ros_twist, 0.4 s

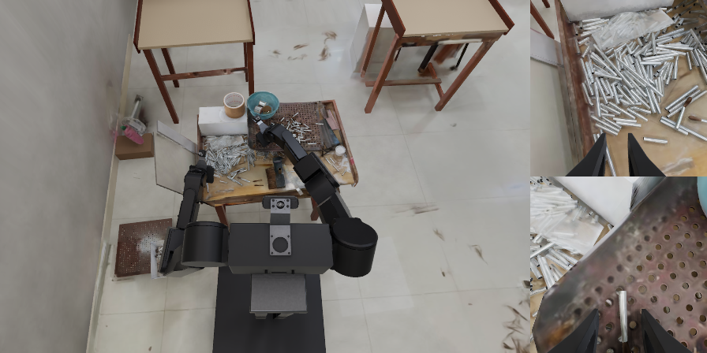R 623 58 87, 41 41 -81, 71 -71 -1, 34. L 428 290 125, 69 -10 -71, -14 -99 0, 17. Camera -192 47 1263, 46 -1 -89, 0 -100 1

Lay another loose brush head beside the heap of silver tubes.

right_twist: {linear: {x: 0.000, y: -0.006, z: 0.002}, angular: {x: 0.02, y: 0.01, z: -0.01}}
right_gripper: {position: 0.000}
left_twist: {linear: {x: 0.000, y: 0.000, z: 0.000}, angular: {x: 0.00, y: 0.00, z: 0.00}}
left_gripper: {position: 0.018}
